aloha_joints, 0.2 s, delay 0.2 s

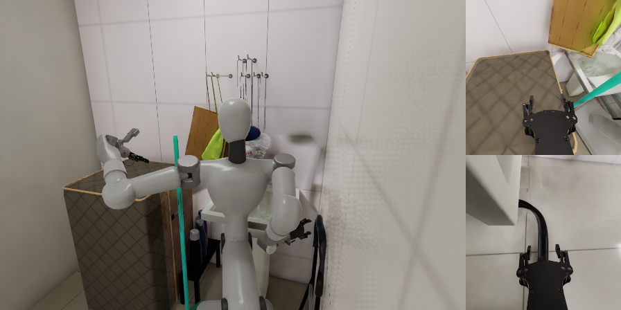R joints -75 -10 -10 -112 -41 40 -80, 17 -369 53, 42 -91 6, 3 8 100, 63. L joints 73 67 -98 -91 -48 41 -70, 341 531 323, 74 -35 -57, -43 -90 0, 71. Camera -1074 79 783, 95 -6 -29, -6 -100 0
[1.282, 1.163, -1.707, -1.587, -0.839, 0.716, -1.215, 1.00, -1.316, -0.183, -0.183, -1.957, -0.722, 0.695, -1.389, 0.89]

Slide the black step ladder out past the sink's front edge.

done
